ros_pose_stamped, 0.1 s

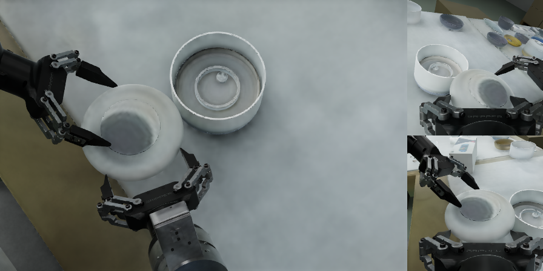R 284 26 124, 23 75 -61, 95 -31 -2, 104. L 293 98 141, 52 -68 -52, -59 -73 36, 104. Camera 197 -210 958, 20 24 -95, 77 -63 0
right_pose: {position: {x: 0.2841, y: 0.0256, z: 0.1240}, orientation: {x: -0.730, y: -0.523, z: -0.351, w: 0.266}}
right_gripper: {position: 0.1036}
left_pose: {position: {x: 0.2927, y: 0.0978, z: 0.1406}, orientation: {x: 0.847, y: -0.209, z: 0.381, w: 0.306}}
left_gripper: {position: 0.1036}

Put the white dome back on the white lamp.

right_pose: {position: {x: 0.3354, y: 0.0331, z: 0.1352}, orientation: {x: -0.721, y: -0.526, z: -0.364, w: 0.268}}
left_pose: {position: {x: 0.3264, y: 0.0795, z: 0.1511}, orientation: {x: 0.840, y: -0.215, z: 0.376, w: 0.328}}
